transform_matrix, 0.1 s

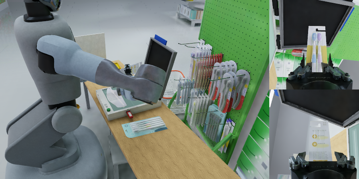R 428 95 651, 41 89 -19, 7 -24 -97, 79. L 390 106 645, 71 -67 21, -6 24 97, 26. Camera -36 -909 1229, 38 75 -54, 89 -45 0
right matrix: 0.911 0.070 0.407 0.428 -0.380 -0.242 0.893 0.095 0.161 -0.968 -0.194 0.651; gripper: 0.079
left matrix: 0.698 -0.063 0.713 0.390 0.704 0.244 -0.667 0.106 -0.132 0.968 0.214 0.645; gripper: 0.026

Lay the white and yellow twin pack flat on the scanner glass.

right matrix: 0.911 0.069 0.406 0.429 -0.380 -0.240 0.893 0.098 0.159 -0.968 -0.193 0.651; gripper: 0.080
left matrix: 0.698 -0.063 0.713 0.390 0.704 0.244 -0.667 0.106 -0.132 0.968 0.215 0.645; gripper: 0.000
